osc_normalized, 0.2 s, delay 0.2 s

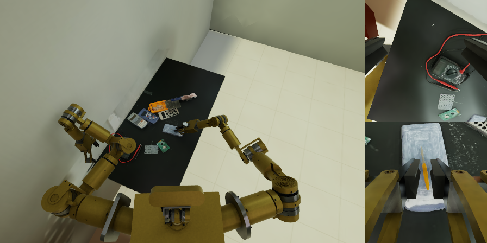R 588 0 30, 27 61 -75, 91 -40 1, 14. L 343 495 178, -1 -1 -100, 100 2 -1, 91. Camera -113 -6 1324, 51 -2 -86, -3 -100 1

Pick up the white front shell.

[-0.003, -0.001, 0.043, 0.000, 0.000, 0.000, 0.51, 0.023, -0.022, -0.005, 0.010, -0.012, -0.037, -1.00]
